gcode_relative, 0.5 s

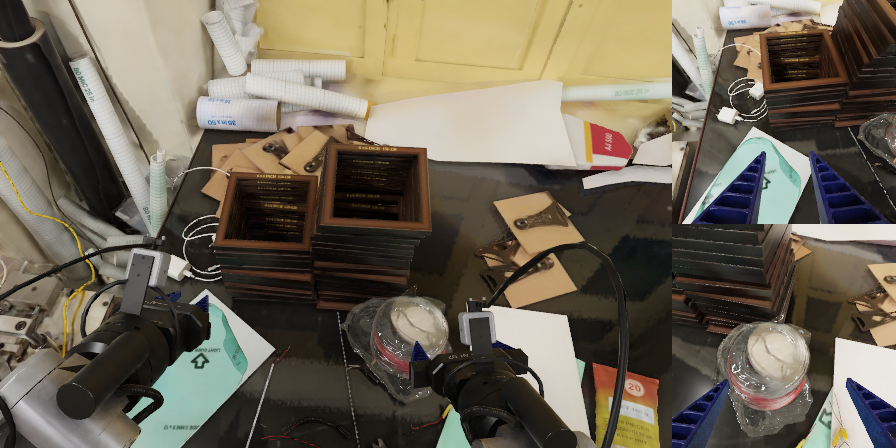R 439 -216 196, 80 14 -59, 15 -99 -3, 103. L 455 174 298, 79 -13 -60, -16 -99 1, 40. Camera 117 -40 957, 58 1 -81, 2 -100 0

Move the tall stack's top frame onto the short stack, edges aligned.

T2 G91 G1 X38.7 Y-56.7 Z27.7 A0.2 B0.2 C2.0 S40.0
